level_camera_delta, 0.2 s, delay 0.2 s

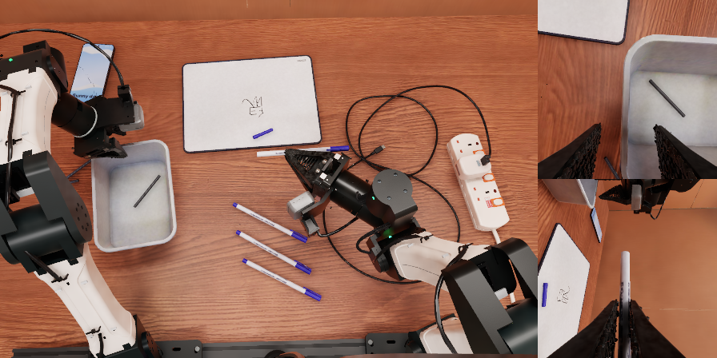R 39 725 315, -81 5 58, -3 -100 3, 8. L -285 804 379, 38 93 2, 17 -5 -98, 43. Camera 905, 0 93 35, 100 0 0

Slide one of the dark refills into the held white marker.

R503510495495499501492 L503516502499500499501
